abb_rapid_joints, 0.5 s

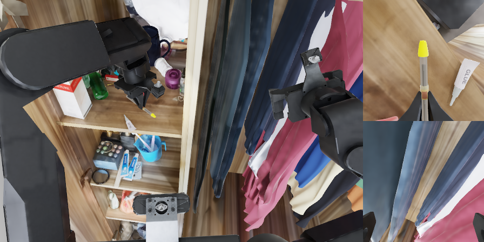R joints -121 74 74 -137 -76 -44 81, 344 -298 606, 93 1 -37, 13 -95 29, 99. L joints -46 -176 44 70 29 -77 36, 453 64 445, -12 -10 -99, -70 72 1, 6. Camera -85 -9 977, 66 -6 -75, -5 -100 3
T_ROB_R: MoveAbsJ [-121.0,73.9,73.8,-136.5,-75.5,-43.6,81.1], vmax, fine, tool0;
T_ROB_R: g_MoveTo 99.0;
T_ROB_L: MoveAbsJ [-46.1,-176.5,43.9,69.8,29.1,-76.6,36.2], vmax, fine, tool0;
T_ROB_L: g_MoveTo 5.8;

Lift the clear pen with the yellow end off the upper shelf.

T_ROB_L: MoveAbsJ [-45.7,-176.1,44.1,70.6,28.9,-75.6,36.5], vmax, fine, tool0;
T_ROB_L: g_MoveTo 0.0;
